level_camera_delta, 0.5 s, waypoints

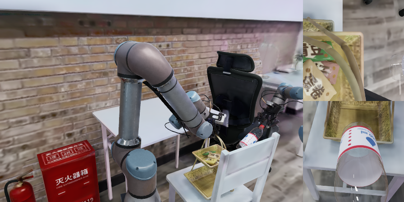R 721 608 1185, -48 84 -25, -51 -4 86, 32. L 364 564 993, 57 81 15, 73 -58 37, 10. Camera 1355, 0 34 94, 100 0 0

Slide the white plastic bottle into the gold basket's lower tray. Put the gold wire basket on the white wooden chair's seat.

R385612429489507509468 L500509499500500500490
